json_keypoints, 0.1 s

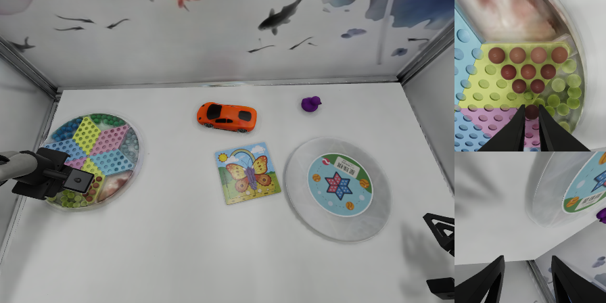R 377 -460 86, 69 7 -72, 39 80 46, 44. L 483 372 45, -1 0 -100, -97 24 1, 12. Camera 350 -4 551, 39 -2 -92, -1 -100 1
{"right": {"points": [293.7, -468.7, 171.5, 364.6, -485.5, 71.0, 389.3, -434.5, 100.2]}, "left": {"points": [484.3, 371.9, 165.0, 467.5, 375.7, 45.2, 498.8, 368.1, 44.9]}}

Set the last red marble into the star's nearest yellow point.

{"right": {"points": [293.4, -468.6, 171.3, 364.0, -485.9, 70.4, 389.4, -433.8, 100.2]}, "left": {"points": [485.9, 370.4, 162.1, 471.7, 373.5, 42.1, 499.8, 366.5, 42.1]}}
